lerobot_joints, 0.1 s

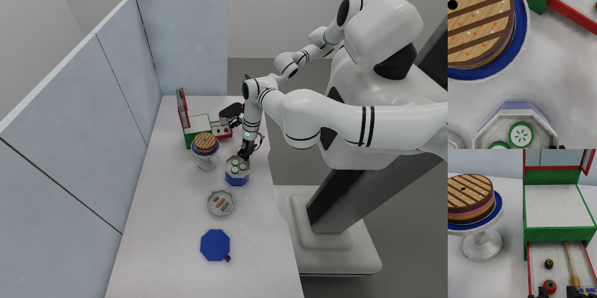R joints -5 86 -124 -116 14 48 34, 346 -248 93, 63 14 -76, 23 -97 1, 28. L joints -91 -120 140 47 104 76 -205, 288 -56 81, 0 0 -100, -71 -70 0, 3. Camera 375 431 730, 0 -64 -77, -100 -1 0
{"right_j1.pos": -5.1, "right_j2.pos": 86.4, "right_j3.pos": -124.1, "right_j4.pos": -116.2, "right_j5.pos": 14.0, "right_j6.pos": 47.7, "right_j7.pos": 33.8, "right_grip.pos": 45, "left_j1.pos": -90.5, "left_j2.pos": -119.8, "left_j3.pos": 139.8, "left_j4.pos": 47.4, "left_j5.pos": 103.9, "left_j6.pos": 76.1, "left_j7.pos": -205.4, "left_grip.pos": 5}

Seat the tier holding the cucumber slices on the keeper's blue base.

{"right_j1.pos": -5.1, "right_j2.pos": 86.4, "right_j3.pos": -124.1, "right_j4.pos": -116.2, "right_j5.pos": 14.0, "right_j6.pos": 47.7, "right_j7.pos": 33.8, "right_grip.pos": 46, "left_j1.pos": -90.6, "left_j2.pos": -119.9, "left_j3.pos": 139.8, "left_j4.pos": 47.1, "left_j5.pos": 103.8, "left_j6.pos": 76.0, "left_j7.pos": -205.2, "left_grip.pos": 0}
